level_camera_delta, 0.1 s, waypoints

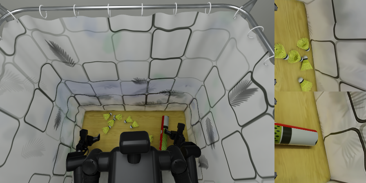R 277 1290 412, -12 70 70, 97 23 -6, 107. L -355 1214 369, 20 58 79, 97 -2 -23, 107. Camera 1436, -1 85 52, 100 1 0

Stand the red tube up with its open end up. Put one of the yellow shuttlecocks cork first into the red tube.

R482529494484505503500
